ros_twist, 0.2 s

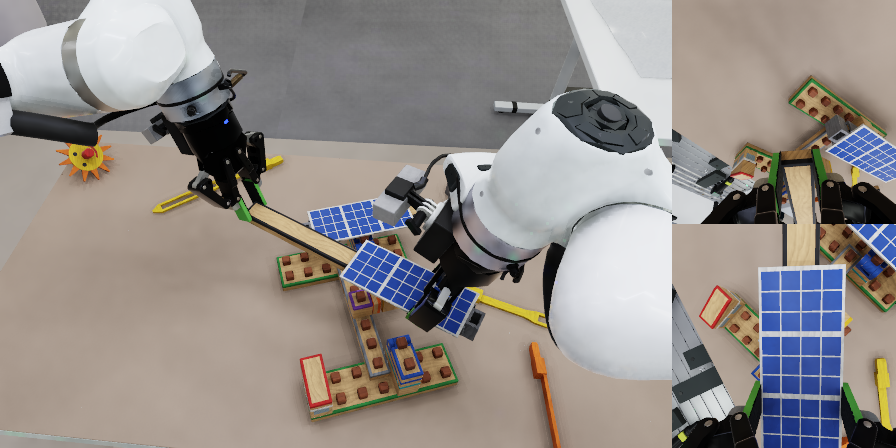R 357 -119 174, 12 24 -96, 89 -45 0, 72. L 489 139 180, -16 -30 -94, 89 -46 -1, 31. Camera 7 -29 738, 63 5 -77, 8 -100 0

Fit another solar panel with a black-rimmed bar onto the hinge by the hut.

right_twist: {linear: {x: 0.000, y: 0.000, z: 0.000}, angular: {x: 0.00, y: 0.00, z: 0.00}}
right_gripper: {position: 0.032}
left_twist: {linear: {x: -0.067, y: -0.131, z: 0.000}, angular: {x: 0.00, y: 0.00, z: 0.00}}
left_gripper: {position: 0.000}
